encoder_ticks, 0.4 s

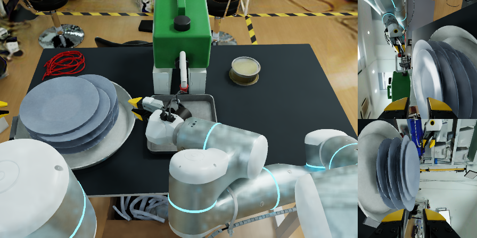R joints -23 50 -82 129 -21 148 -111, 636 149 190, 52 81 -27, 17 21 96, 25. L joints 87 105 33 82 12 4 126, 640 524 180, 33 -91 -24, -6 23 -97, 24. Camera 57 38 845, 63 -2 -78, -2 -100 1
1787,2612,1119,3517,1811,3737,787,25,3033,3238,2427,2983,2180,2094,3482,24

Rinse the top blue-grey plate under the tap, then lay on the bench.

1726,2546,1159,3534,1894,3686,789,24,3021,3240,2429,2980,2177,2108,3487,24
